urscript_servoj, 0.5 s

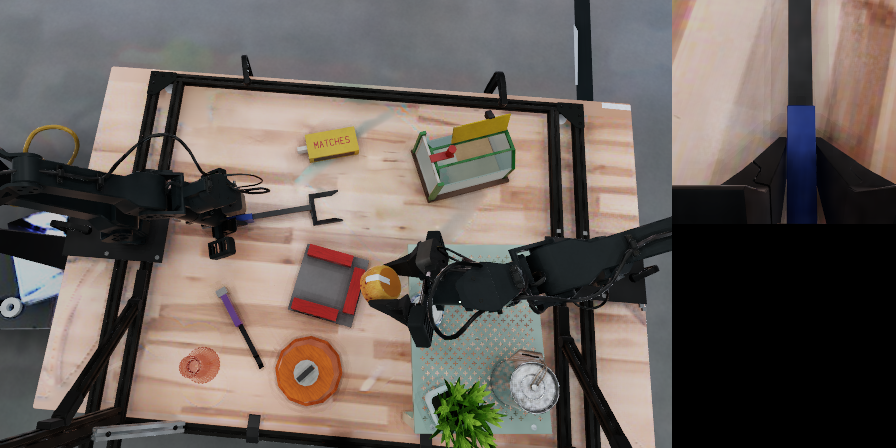R joints 21 79 60 -8 17 40, -104 -41 273, -3 89 -45, -86 21 47, 62. L joints 12 62 12 -8 0 -2, 46 244 17, 11 -48 -87, -97 -25 2, 13. Camera -200 25 1005, 25 2 -97, 9 -100 1
servoj([0.3591, 1.3798, 1.0409, -0.1411, 0.2949, 0.7047]) # right
rq_move(58) # right
servoj([0.2020, 1.0836, 0.2026, -0.1437, -0.0071, -0.0427]) # left
rq_move(213) # left

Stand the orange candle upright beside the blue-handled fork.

servoj([0.2695, 1.5517, 1.0029, 0.3922, 0.5083, 1.2302]) # right
rq_move(98) # right
rq_move(255) # left
